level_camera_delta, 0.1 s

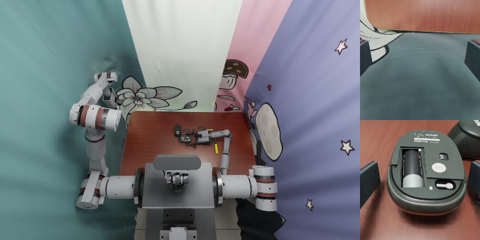R 25 1329 508, -91 41 -1, -1 0 100, 78. L -396 976 565, -1 100 2, 2 2 -100, 78. Camera 1346, -1 89 46, 100 1 0

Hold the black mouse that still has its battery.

R500500500500500500499 L500500500500500500498
